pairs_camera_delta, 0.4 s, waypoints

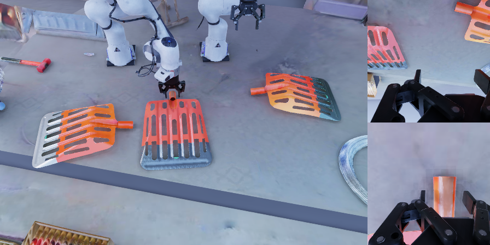R -62 -147 1380, 0 62 79, 100 -5 4, 66. L 285 -420 1135, 3 91 40, 100 -5 3, 88. Camera 1011, 0 -63 -78

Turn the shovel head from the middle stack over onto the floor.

R: position x=+0 y=+10 z=+10 rotation rx=-0.2 ry=-0.3 rz=+0.3 grip=+1
